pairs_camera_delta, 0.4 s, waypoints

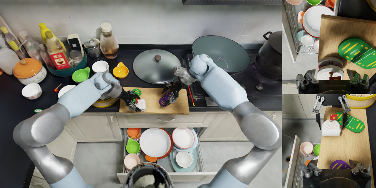R 126 28 962, -47 53 71, -5 -82 58, 82. L -4 64 998, 63 41 66, -8 -81 57, 81. Camera 891, 0 -58 -82

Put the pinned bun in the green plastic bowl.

R: position x=+2 y=+1 z=+0 rotation rx=-0.1 ry=+0.1 rz=-0.1 grip=+1 | L: position x=+8 y=+7 z=+8 rotation rx=-0.2 ry=+0.4 rz=-0.2 grip=-40
